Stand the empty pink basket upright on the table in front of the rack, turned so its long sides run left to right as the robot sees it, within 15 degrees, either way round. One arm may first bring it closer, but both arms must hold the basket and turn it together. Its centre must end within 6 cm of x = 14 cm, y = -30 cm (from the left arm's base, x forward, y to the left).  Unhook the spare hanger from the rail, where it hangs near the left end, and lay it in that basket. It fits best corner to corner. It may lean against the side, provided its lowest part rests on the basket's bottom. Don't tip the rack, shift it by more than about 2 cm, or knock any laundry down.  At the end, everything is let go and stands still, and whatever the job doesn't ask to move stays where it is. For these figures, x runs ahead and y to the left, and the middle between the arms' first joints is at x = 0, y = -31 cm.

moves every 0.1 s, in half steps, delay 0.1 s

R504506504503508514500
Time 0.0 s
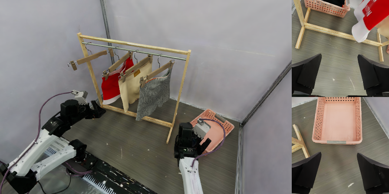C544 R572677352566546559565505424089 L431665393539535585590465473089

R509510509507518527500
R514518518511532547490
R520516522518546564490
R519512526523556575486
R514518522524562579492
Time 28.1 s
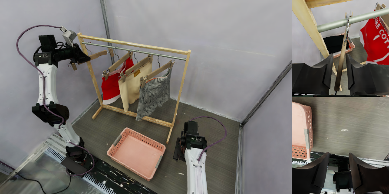C544 R549682324508596528595501470050 L418603445565521574575500434031

L514522499492510501500
L513520495492508501500
L509516495494506501500
L509514495494506501500
L508516497494506501500
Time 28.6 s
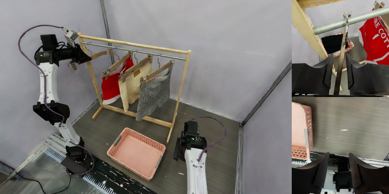C544 R549682324508596528595501470050 L419604445566522572574499433031

L508516497496506502500
L508516497496506502500
L508516497494506501500
L508516499494506501500
L508516497494506499500
L508516499494506499500
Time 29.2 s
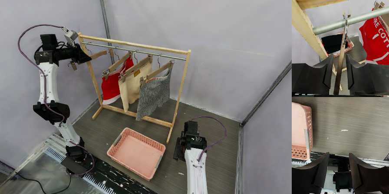C544 R549682324508596528595501470050 L419604445566522572574499433031

L508518497494506499500
L508518497494506499500
L508518497494506499500
L508518499494506499500
L508518499494506499500
L508518499494506499500
L506518499494504501500
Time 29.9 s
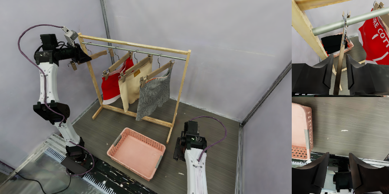C544 R549682325508596528595501469050 L419603445566522572574499432031

L506518499494504501500
L506518501494504501500
L506518501494504499500
L504516500
L504516500
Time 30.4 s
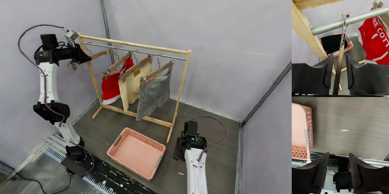C544 R549682325508596528595501469050 L420604445567522571573499432031

L504516500
L504516500
L504516500
L504516500
L504516500
L504516502
L502512502
L502510500
L502508500
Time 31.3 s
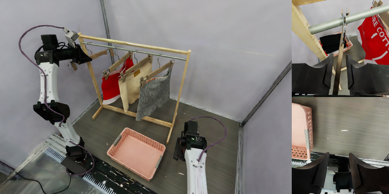C544 R549682325508596528595501469050 L420605445567523570573498431031

L502508500
L502506500
L502506500
L502506500498500502495
L502506500498500502495
L502506500498500502492
L500506502500500502492
L500504502500500500492
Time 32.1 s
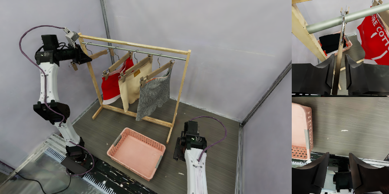C544 R549682325508596528595501469050 L420605445568523570572498431021

L500504502500500500492
L500504502500500500492
L500500502500500500493
L500498500502500500495
L500498502502500500495
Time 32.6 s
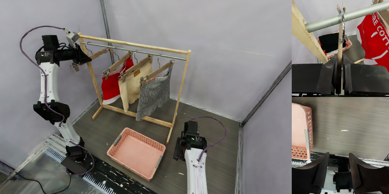C544 R549682325508596528595501469050 L420606445568524569572497431010

L498498502502498500495
L498498502502498500495
L498498502502498500506
L500492502504498498500
L502486502509498495500
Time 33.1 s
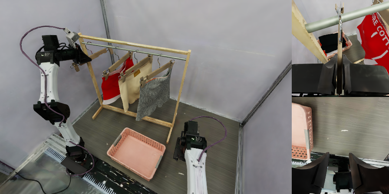C544 R549682325508596528595501469050 L420606445568523569572497430010

L504478504513498487500
L506468503518496482500
L508458503520496478500
L508448505524496476500
L506440503526496477500
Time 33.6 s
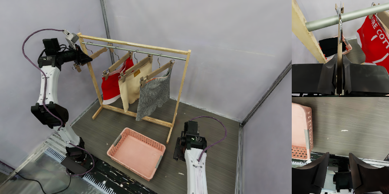C544 R549682325508596528595501469050 L421606446569514571572496431010

L506432497530494479500
L502430480530494483500
L497428468527492487500
L489432449525488492500
L482440436520486496500
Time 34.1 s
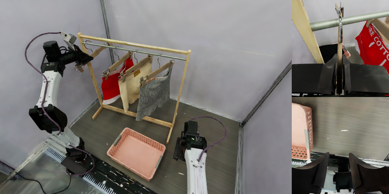C544 R549682325508596528595501469050 L423603445569502573573494432010

L474468421514484499500
L465492412508484503500
L462518400509484509500
L467534390512486517500
L481538371529486535500
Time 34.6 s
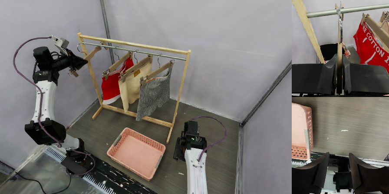C544 R549682325508596528595501469050 L418604428562500578578499438010

L494526357547486551500
L508484356565488557500
L518446363575490558500
L541404390566508541500
L561380416556524526500
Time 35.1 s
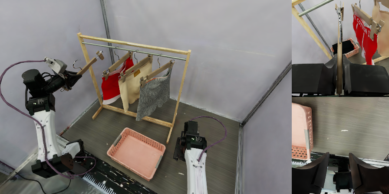C544 R549682325508596528595501469050 L421601397560489579575542449010

L587390434533550507500
L614396427522570498500
L625432412507582493500
L624462406493584491500
L612502405479578492500
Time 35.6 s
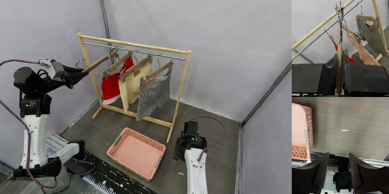C544 R549682325508596528595501469050 L443588381590482540543552426010

L604524408468572495500
L594560421451556503500
L593592437438546514500
L595632459426530533500
L595656475425516549500
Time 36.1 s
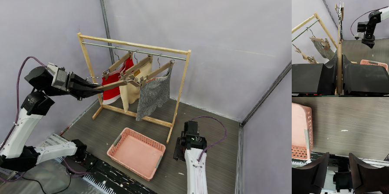C544 R549682325508596528595501469050 L463597356599489489493533406010

L590672489429502563500
L583684492438494572500
L573690495450486577500
L565692494462482581500
L557692496474478580500
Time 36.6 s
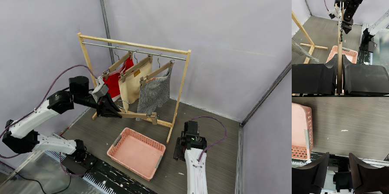C544 R549682325508596528595501469050 L480631350594527478480492402010

L552688499486476579500
L548690503498472576500
L542680506511472569500
L533654509518472558500
L525630515521474546500
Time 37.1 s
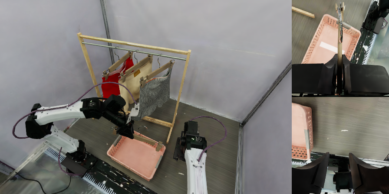C544 R549682325508596528595501469050 L490669345569570482493482402010

L514574520517478528500
L508532523511480511500
L506502521506484501500
L504492517504488496500
L505492513502490496500
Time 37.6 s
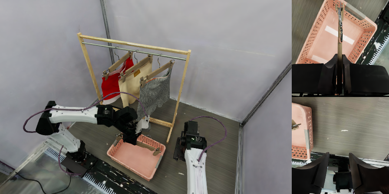C544 R549682325508596528595501469050 L491680346560579491501488401010

L505492513502492496500
L505492511502492496500
L505492511502492496500
L505492511502492496500
L505492511502492496500
L505492511502492496500
L505492509500492496500
L505490507500494496500
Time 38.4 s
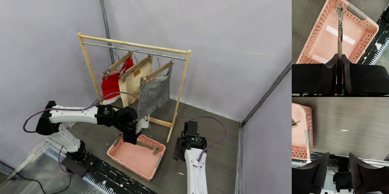C544 R549682325508596528595501469050 L491680347560580494504489401010

L506492505
L506492503
L506490503
L506490503
L506490503
L506490503
L504490502
L504490500
L504490500
L506490501
L504490502
L504492500
L506506501
L508520499
L510542499499498494500
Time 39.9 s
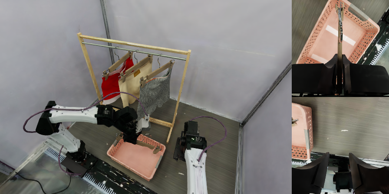C544 R549682325508596528595501469050 L491681347560580494505489401010

L510560497499496494500
L508564497497496492500
L510560497497496490500
L506550497497498488500
L502546496495498485500
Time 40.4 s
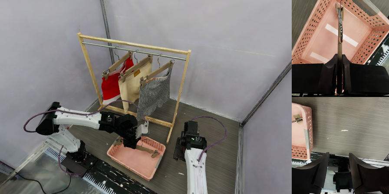C544 R549682325508596528595501469050 L490694347560580495507488401010

L491552493495500491500
L483560490494500497500
L483564488494502501500
L483566488494502501500
L487564489494502501500
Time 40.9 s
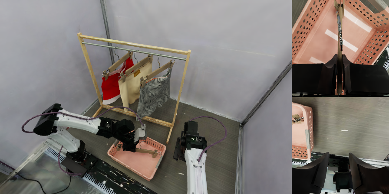C544 R549682325508596528595501469050 L488703346564576494507486401010

L489564487492502503500
L491558487492502503500
L493554489493502505500
L493540491493502505500
L493528491496502504500
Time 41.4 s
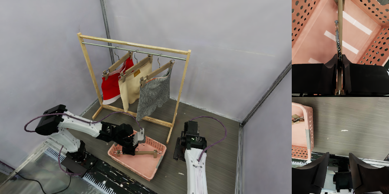C544 R549682325508596528595501469050 L487711345565576493507484401010

L493522493496502504520
L491520493495502506520
L493516493495502506516
L495514493495504506500
L495514493496504504500
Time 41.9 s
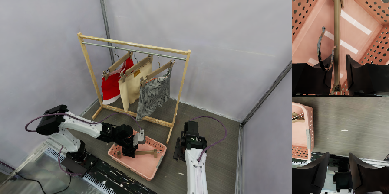C544 R549682325508596528595501469050 L487712345565576493507484402029

L495514493496504504500
L495514493496504504500
L494514495498502504521
L494514495498502504521
L494514495498502504515
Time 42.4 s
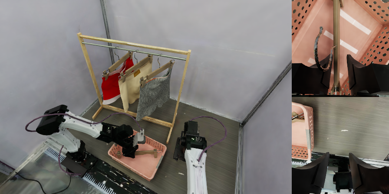C544 R549682325508596528595501469050 L487712345565576492507484402049

L494514495
L494514495
L494514495
L494510495
L488492497
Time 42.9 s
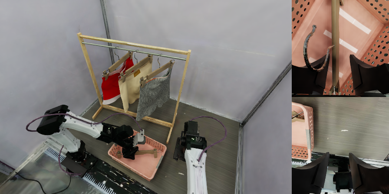C544 R549682325508596528595501469050 L486714344564577492507484402050

L484472498
L470448501
L458424502
L452404499504502500500
L450392495508502501500
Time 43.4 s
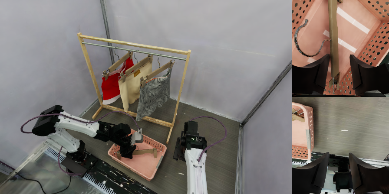C544 R549682325508596528595501469050 L482706345565576492508483402050

L451382485516502502500
L448378481526502503500
L448392479528500505500
L449406489527496507500
L457444506521490508500
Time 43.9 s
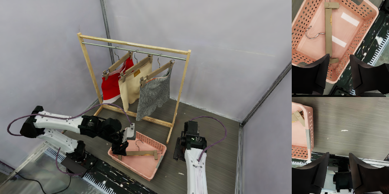C544 R549682325508596528595501469050 L476685339568573496502493400050

L466472515515490510500
L476488518509490507500
L484488515508492505500
L491482511506494501500
L495482508504496500500
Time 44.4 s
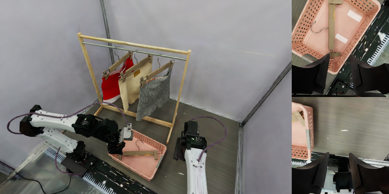C544 R549682325508596528595501469050 L473683340565576502505498400050

L495480506
L497480506
L497480506
L497478506
L497478506
L497478506
L497478506
L499478506
L500480504
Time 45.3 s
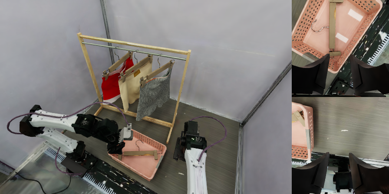C544 R549682325508596528595501469050 L473683340565576502505498400050

L500484504
L498486504
L500486504
L500484504
L500484504
L500484504
L500484504
L500484504
L500486504
L500492502
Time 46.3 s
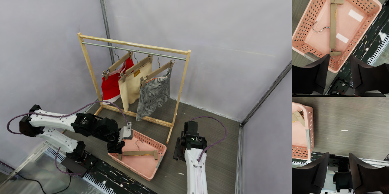C544 R549682325508596528595501469050 L473681341565576503506499400050

hold
hold
hold
hold
hold
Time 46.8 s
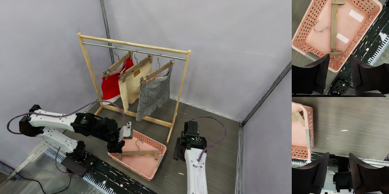C544 R549682325508596528595501469050 L473681341565576504506500400050

hold
hold
hold
hold
hold
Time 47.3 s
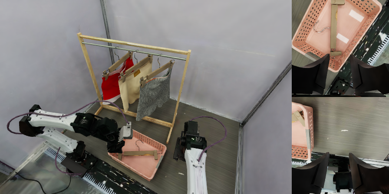C544 R549682325508596528595501469050 L473681341565576504506500400050

hold
hold
hold
hold
hold
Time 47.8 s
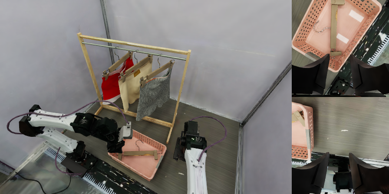C544 R549682325508596528595501469050 L473681341565576504506500400050

done
